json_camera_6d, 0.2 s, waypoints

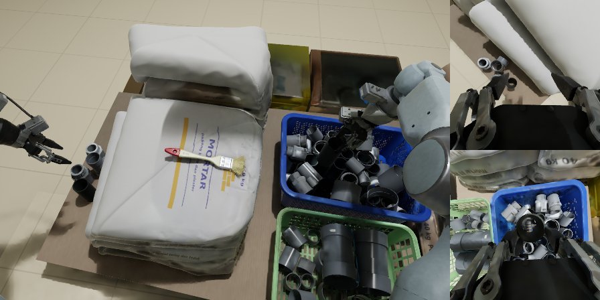R 366 -18 882, -31 48 82, 19 -81 55, 56. L -492 16 833, 46 35 82, 65 50 -57, 86. Camera 1036, 0 -54 -84
{"right": {"position": [0.366, -0.018, 0.882], "rotation": [-0.930, -0.330, -0.160, 0.195, -0.814, 0.547], "gripper": 0.056}, "left": {"position": [-0.492, 0.016, 0.833], "rotation": [0.612, -0.791, -0.003, 0.646, 0.502, -0.575], "gripper": 0.086}}

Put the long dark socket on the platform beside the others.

{"right": {"position": [0.343, -0.034, 0.848], "rotation": [-0.863, -0.451, -0.228, 0.267, -0.790, 0.552], "gripper": 0.014}, "left": {"position": [-0.447, 0.003, 0.803], "rotation": [0.585, -0.802, -0.122, 0.588, 0.523, -0.617], "gripper": 0.086}}
